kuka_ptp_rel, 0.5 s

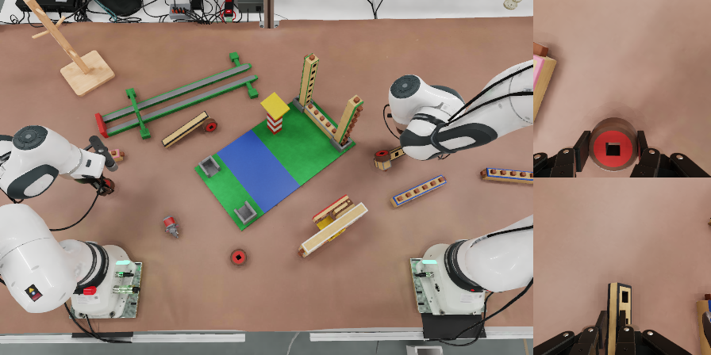R joints 20 7 -3 -147 -40 141 112, 412 -474 55, 1 -44 -90, -86 -46 22, 17. L joints -50 -36 82 -174 75 143 12, 267 558 42, 0 -1 -100, -78 -63 1, 51. Camera -87 15 1036, 35 1 -94, -1 -100 -1

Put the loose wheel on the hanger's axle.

R: PTP_REL {A1 -1.65, A2 4.97, A3 0.07, A4 5.80, A5 3.79, A6 -7.13, A7 -8.01}
R: GRIP(0.0)
L: PTP_REL {A1 0.08, A2 -0.04, A3 -0.09, A4 -0.08, A5 -0.04, A6 -0.01, A7 0.14}
L: GRIP(11.8)
